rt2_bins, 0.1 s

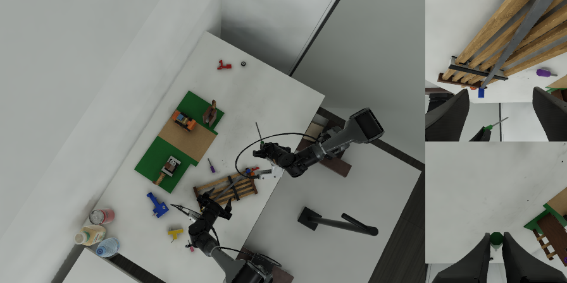R 219 -145 128, 47 -22 -86, 76 59 26, 12. L 268 102 69, -2 -70 -71, 100 -4 0, 69. Camera 291 131 1440, 8 -14 -99, -86 -50 0

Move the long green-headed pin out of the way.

0 127 126 121 118 128 138 255 128 128 128 128 128 128 53
